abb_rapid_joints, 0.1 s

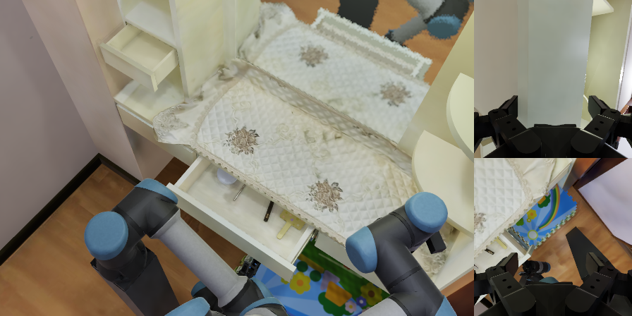R joints -205 -116 117 -90 -89 17, 332 -310 310, -1 2 -100, -67 -74 -1, 85. L joints -275 23 96 -218 48 187, 274 7 -131, 67 6 74, -74 4 67, 85. Camera -157 -233 1422, 40 29 -87, 58 -81 0
T_ROB_R: MoveAbsJ [-205.1,-115.6,116.5,-89.5,-89.1,16.5], vmax, fine, tool0;
T_ROB_R: g_MoveTo 85.0;
T_ROB_L: MoveAbsJ [-274.8,22.9,95.6,-217.6,48.4,187.2], vmax, fine, tool0;
T_ROB_L: g_MoveTo 85.0;

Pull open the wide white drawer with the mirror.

T_ROB_L: MoveAbsJ [-276.2,23.3,95.3,-218.9,48.9,188.9], vmax, fine, tool0;
T_ROB_L: g_MoveTo 84.9;
